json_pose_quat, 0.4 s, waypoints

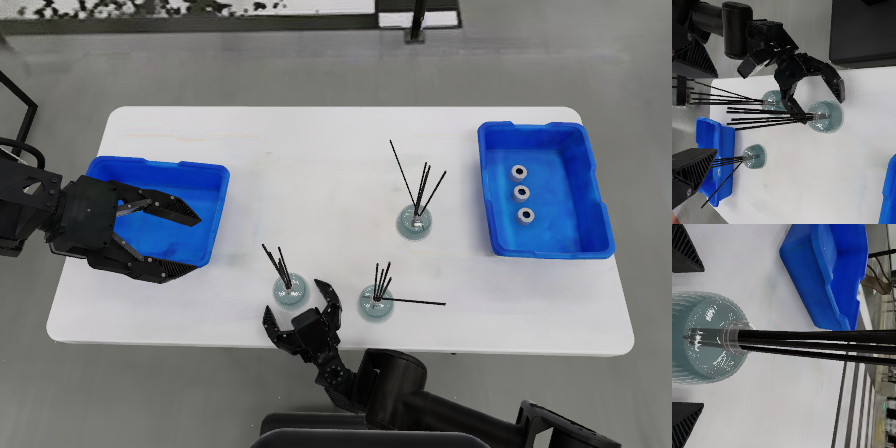R 357 128 14, 77 46 -43, 52 -86 0, 103. L 338 217 336, 5 -65 -76, 100 8 0, 63. Camera 151 -1 856, 39 4 -92, 3 -100 -3
{"right": {"position": [0.357, 0.128, 0.014], "rotation": [0.142, -0.815, -0.228, -0.513], "gripper": 0.103}, "left": {"position": [0.338, 0.217, 0.336], "rotation": [0.253, 0.637, 0.689, -0.235], "gripper": 0.063}}

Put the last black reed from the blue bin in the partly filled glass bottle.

{"right": {"position": [0.323, 0.106, 0.042], "rotation": [0.144, -0.812, -0.224, -0.520]}, "left": {"position": [0.332, 0.260, 0.347], "rotation": [0.254, 0.634, 0.692, -0.234], "gripper": 0.103}}
